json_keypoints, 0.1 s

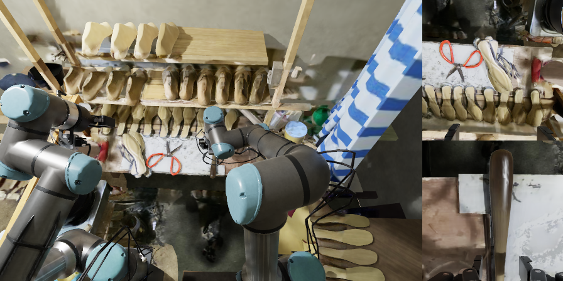R 521 -8 45, 10 0 -99, 3 100 0, 45. L 377 362 423, 49 0 -87, 0 100 0, 88. Camera -91 -33 1047, 56 4 -83, 4 -100 -1
{"right": {"points": [508.9, -8.0, 164.5, 520.3, -40.9, 45.2, 522.0, 24.1, 45.1]}, "left": {"points": [318.2, 362.2, 527.5, 376.8, 415.9, 422.6, 377.1, 308.3, 423.0]}}

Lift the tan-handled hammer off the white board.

{"right": {"points": [509.2, -8.6, 155.7, 520.2, -41.5, 36.3, 521.9, 23.3, 36.2]}}
